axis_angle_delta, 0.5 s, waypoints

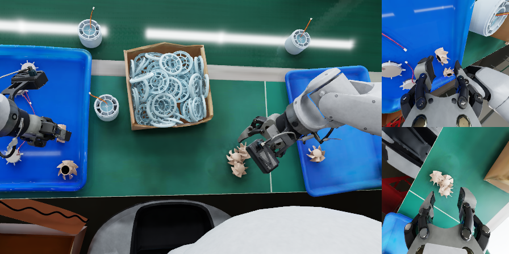R 258 -120 59, -30 44 -85, 82 58 1, 56. L 293 331 40, -6 -47 -88, -9 -88 48, 45. Camera 152 181 863, 19 -19 -96, -3 -98 19

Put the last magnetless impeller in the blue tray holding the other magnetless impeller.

right position: -0.2 -0.2 -2.5; rotation: -0.11 0.12 -0.99 3.0; gripper: 5.7
left position: -1.3 -3.2 4.7; rotation: -0.99 -0.02 0.10 6.1; gripper: 4.6
